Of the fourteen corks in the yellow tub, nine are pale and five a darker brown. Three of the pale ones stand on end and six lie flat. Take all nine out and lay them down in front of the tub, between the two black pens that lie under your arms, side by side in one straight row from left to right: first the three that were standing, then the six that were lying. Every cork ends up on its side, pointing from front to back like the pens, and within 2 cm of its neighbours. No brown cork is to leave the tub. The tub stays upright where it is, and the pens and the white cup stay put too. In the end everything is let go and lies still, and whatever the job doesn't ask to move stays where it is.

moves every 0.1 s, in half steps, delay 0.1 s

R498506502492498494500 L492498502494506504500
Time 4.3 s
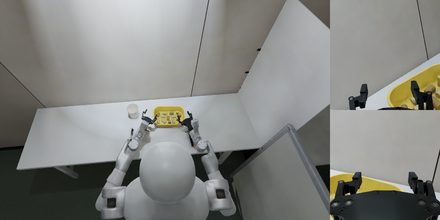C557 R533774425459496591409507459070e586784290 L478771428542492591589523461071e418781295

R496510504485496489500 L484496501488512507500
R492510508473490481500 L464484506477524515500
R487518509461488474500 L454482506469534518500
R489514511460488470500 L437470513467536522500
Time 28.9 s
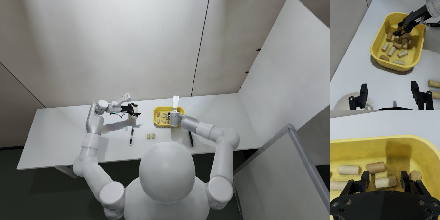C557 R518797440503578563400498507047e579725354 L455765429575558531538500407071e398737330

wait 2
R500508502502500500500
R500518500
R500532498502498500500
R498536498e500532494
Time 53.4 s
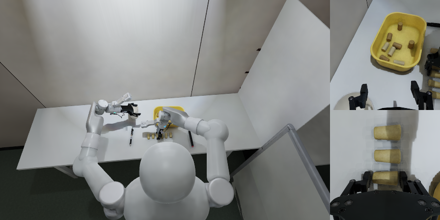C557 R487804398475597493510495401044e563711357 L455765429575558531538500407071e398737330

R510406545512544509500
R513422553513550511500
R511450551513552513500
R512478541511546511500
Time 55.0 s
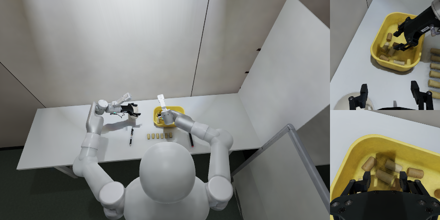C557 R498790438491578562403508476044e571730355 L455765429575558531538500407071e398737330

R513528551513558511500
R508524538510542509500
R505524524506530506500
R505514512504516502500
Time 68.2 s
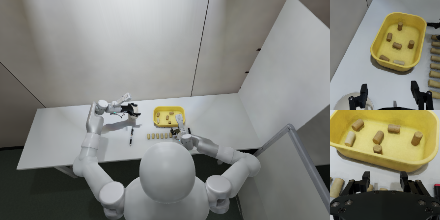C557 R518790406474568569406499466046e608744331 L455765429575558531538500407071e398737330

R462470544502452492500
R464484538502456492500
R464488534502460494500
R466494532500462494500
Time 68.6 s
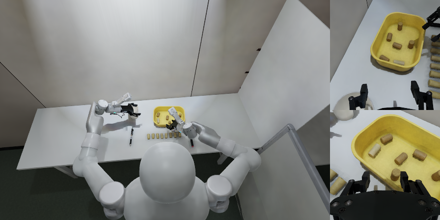C557 R509785414454569557425504434046e607737336 L455765429575558531538500407071e398737330

R466496530500462494500
R466498532502464494500e466478532
R466502532502464494500e460478534
R462506530500460494500
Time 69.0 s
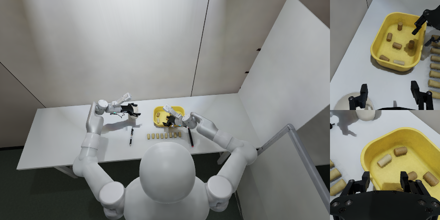C557 R501785419443570542447507416046e601732342 L455765429575558531538500407071e398737330

R464508534500458494500
R462510536502458494500
R462516538502458492500
R464522534500462492500
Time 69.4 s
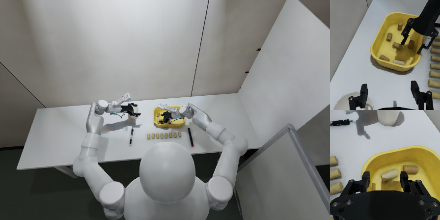C557 R492788424435572522477509403046e588727350 L455765429575558531538500407071e398737330

R470526532502466494500
R481534525502476496500
R489542517500486496500
R496530508498494498500
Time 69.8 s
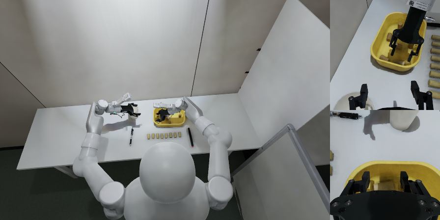C557 R486793429434574508499511401046e570727356 L455765429575558531538500407071e398737330

R500512502
hold
hold
hold
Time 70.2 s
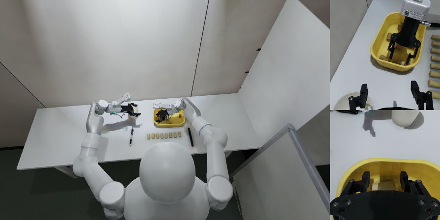C557 R486796430434575507501510401046e565729356 L455765429575558531538500407071e398737330

R502510500
R502520500
R502530500500500502500
R500534500
R502532500
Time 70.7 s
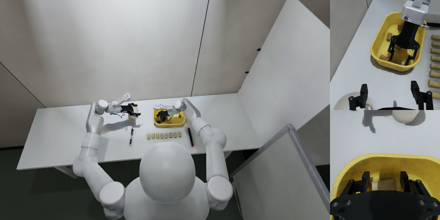C557 R486800430433574507501510401046e564731356 L455765429575558531538500407071e398737330

R500528498
R498520500
R498516500
R498508500
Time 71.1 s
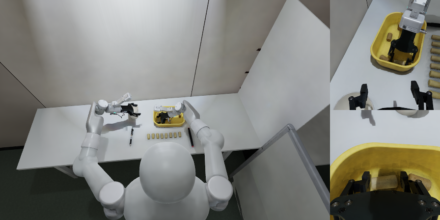C557 R486805430433574507501510401046e562734355 L455765429575558531538500407071e398737330

R500506498
R500502498500500502460
R498502500500500502460
R500500502500500500461
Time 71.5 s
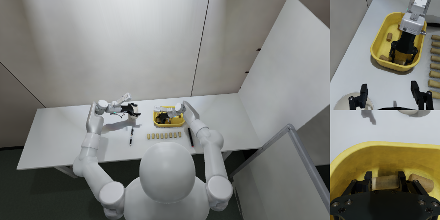C557 R486806430433574507501510401039e561734355 L455765429575558531538500407071e398737330

R500500500500500500461
R500500498500500500461
hold
hold
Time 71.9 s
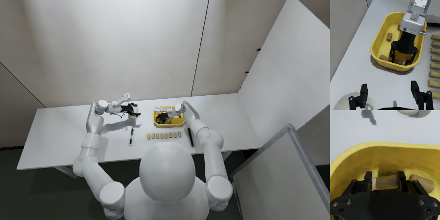C557 R486806430433574507501510401039e562734355 L455765429575558531538500407071e398737330

hold
R504478500
R504454500
R516420493
R525400481
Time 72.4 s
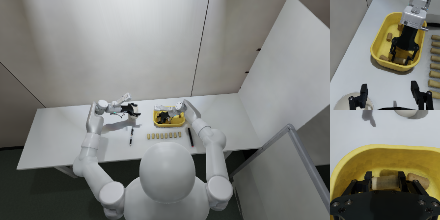C557 R487801429433574507500509400039e567731355 L455765429575558531538500407071e398737330

R558408467500500504490
R575422450
R597456441
R598474435500498504490
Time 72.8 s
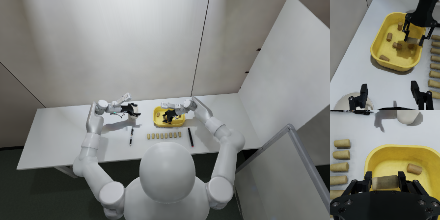C557 R501785422433574507500509400039e588723351 L455765429575558531538500407071e398737330

R602502433498500506490e604512434
R602518435e592518429
R596542435498500504490
R589556439
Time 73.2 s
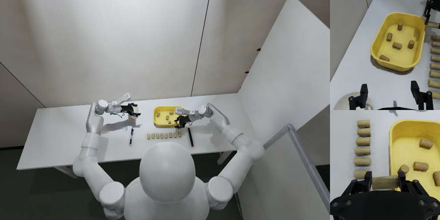C557 R522786409431572507499508400039e608724338 L455765429575558531538500407071e398737330

R567572454496498502490
R544578468
R521564481
R513550491
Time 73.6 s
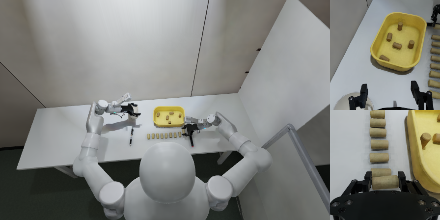C557 R534800401430571505500507400039e615727331 L455765429575558531538500407071e398737330

R502532498
R498524498
R496512498500500500514
R496504498500500500505
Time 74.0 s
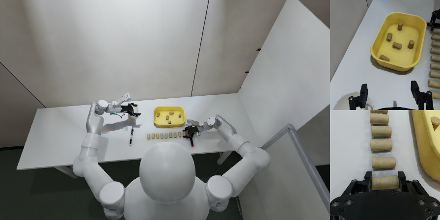C557 R536806401430571505500507400039e615729331 L455765429575558531538500407071e398737330

R496500498
R496500498
R496500498
R496500498
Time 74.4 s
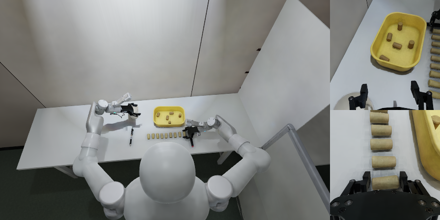C557 R536806401430571505500507400044e614729331 L455765429575558531538500407071e398737330

hold
hold
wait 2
R502484498
R506468498
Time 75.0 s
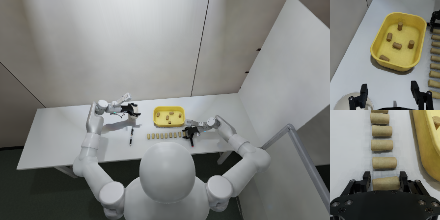C557 R535806400430571505500507400044e615729330 L455765429575558531538500407071e398737330

R522440495
R532420492
R539416490
R539420486
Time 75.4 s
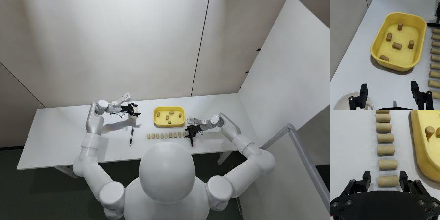C557 R540795398430571504500506400044e619725326 L455765429575558531538500407071e398737330

R533440490
R522456495
R510476499
R504488502
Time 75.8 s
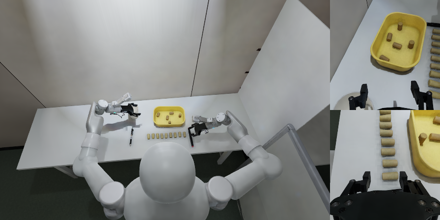C557 R545785396430571504500506400044e622721321 L455765429575558531538500407071e398737330

R500494502
R500496502
R500496502
R502496500
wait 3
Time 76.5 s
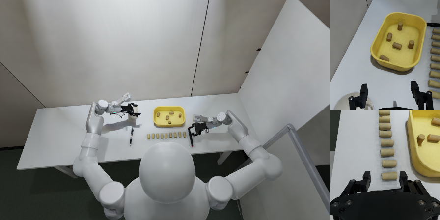C557 R546784396430571505500507400044e623721321 L455765429575558531538500407071e398737330

hold
hold
hold
hold
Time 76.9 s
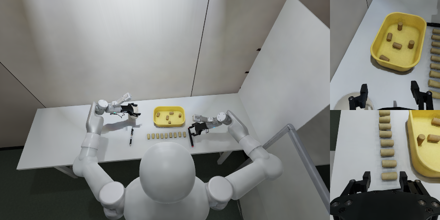C557 R546784396430571505500507400044e623721321 L455765429575558531538500407071e398737330

hold
hold
hold
hold
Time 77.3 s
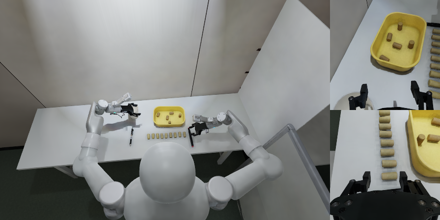C557 R546784396430571505500507400044e623721321 L455765429575558531538500407071e398737330

hold
hold
hold
hold
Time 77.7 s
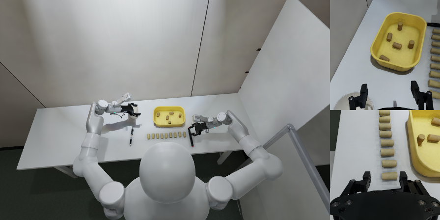C557 R546784396430571505500507400044e623721321 L455765429575558531538500407071e398737330

done
